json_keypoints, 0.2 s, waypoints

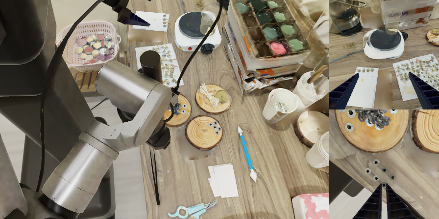R 206 -163 13, 10 10 -99, 71 -71 0, 11. L 248 219 113, 82 -13 -56, -17 -99 -2, 103. Camera 201 -418 682, 7 46 -88, 99 -15 0
{"right": {"points": [193.9, -175.0, 131.2, 195.3, -151.7, 12.5, 216.9, -173.4, 12.5]}, "left": {"points": [149.8, 233.8, 180.6, 237.4, 157.8, 111.6, 257.9, 279.5, 114.0]}}

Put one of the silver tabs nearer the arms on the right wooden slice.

{"right": {"points": [194.0, -176.5, 139.3, 196.9, -155.6, 20.5, 214.7, -173.4, 20.5]}}
